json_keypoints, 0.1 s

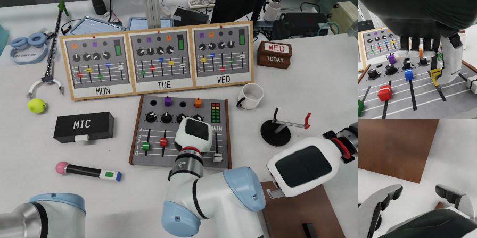R 208 -320 149, 0 0 -100, -26 97 0, 51, tips 30 98 209, 31 163 208, 11 102 144, -14 105 142, -31 108 141. L 385 -100 89, 3 -2 -100, 98 -20 3, 24, tips -29 99 211, -31 138 211, -14 98 148, 10 103 143, 26 109 141. Camera 157 -4 779, 46 -5 -89, -12 -99 0
{"right": {"points": [207.8, -319.5, 269.4, 217.1, -354.1, 149.5, 198.7, -285.1, 149.4], "thumb": [29.8, 97.6, 208.6], "index": [30.7, 162.5, 208.2], "middle": [10.9, 102.2, 144.1], "ring": [-14.0, 104.6, 142.2], "little": [-31.4, 107.9, 141.3]}, "left": {"points": [381.7, -97.7, 209.0, 406.8, -104.3, 89.8, 363.2, -95.3, 88.4], "thumb": [-29.0, 99.1, 210.5], "index": [-31.2, 138.3, 211.2], "middle": [-14.5, 97.8, 147.9], "ring": [9.7, 103.4, 143.3], "little": [26.4, 108.7, 140.8]}}

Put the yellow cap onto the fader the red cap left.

{"right": {"points": [207.9, -319.5, 269.4, 217.3, -355.1, 149.5, 198.5, -284.4, 149.3], "thumb": [29.7, 98.0, 208.4], "index": [30.6, 161.7, 208.2]}, "left": {"points": [380.3, -97.5, 200.3, 398.3, -102.4, 80.8, 369.2, -96.5, 79.9], "thumb": [-29.1, 98.7, 210.7], "little": [26.4, 108.7, 140.6]}}
